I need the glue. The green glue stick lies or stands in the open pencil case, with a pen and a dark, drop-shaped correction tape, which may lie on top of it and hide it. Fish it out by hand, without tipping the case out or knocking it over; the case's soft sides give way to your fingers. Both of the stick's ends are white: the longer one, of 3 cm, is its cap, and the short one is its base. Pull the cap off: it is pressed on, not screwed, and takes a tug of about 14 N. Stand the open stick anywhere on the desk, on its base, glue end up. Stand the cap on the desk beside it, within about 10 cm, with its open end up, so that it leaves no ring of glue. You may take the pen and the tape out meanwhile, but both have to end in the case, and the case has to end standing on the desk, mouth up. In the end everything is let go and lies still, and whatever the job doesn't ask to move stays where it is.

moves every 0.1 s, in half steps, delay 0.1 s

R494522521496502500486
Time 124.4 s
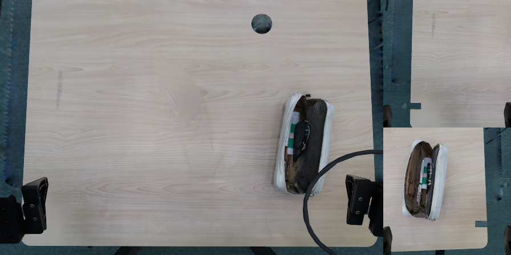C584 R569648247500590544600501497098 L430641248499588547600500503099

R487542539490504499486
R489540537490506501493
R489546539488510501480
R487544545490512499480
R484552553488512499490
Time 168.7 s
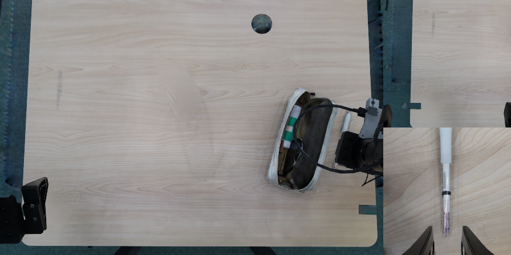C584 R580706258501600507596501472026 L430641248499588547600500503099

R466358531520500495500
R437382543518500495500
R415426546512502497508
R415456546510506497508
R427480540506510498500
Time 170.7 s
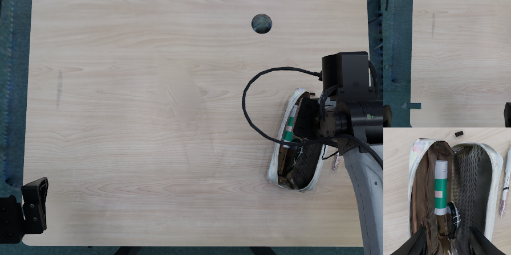C584 R554686272503599512596500471037 L430641248499588547600500503099

R490486507
R490486507
R492488505
R496494502
hold
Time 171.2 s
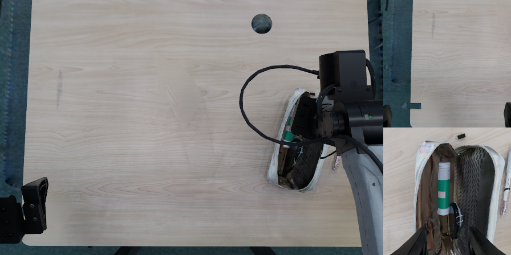C584 R553684272504599513596500471037 L430641248499588547600500503099

hold
hold
R502522500
R504544500
R504574494
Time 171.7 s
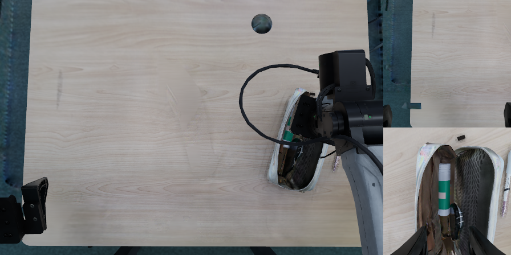C584 R553686274504599516596501471037 L430641248499588547600500503099

R503592484492500501500
R503576482492500501500
R503570482492500501500
R501566484494500500500
R501568484492500501500
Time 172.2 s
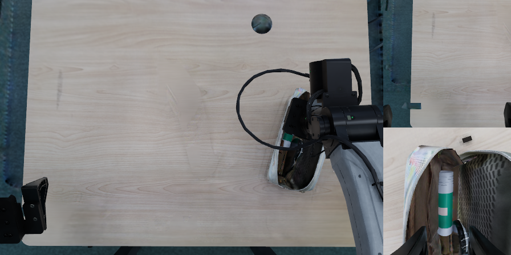C584 R553698275504599517596501471037 L430641248499588547600500503099

R501562482490500501500
R501554482492500501514
R501548482492500501514
R501544482492500501506
R499544482492500501500
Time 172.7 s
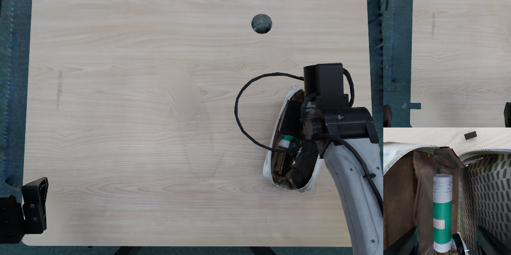C584 R553704275504599516596500470050 L430641248499588547600500503099

R499544480492500501500
R499544480492500503500
R499540480492498503500
R499536480492498503500
R499530480492498503500
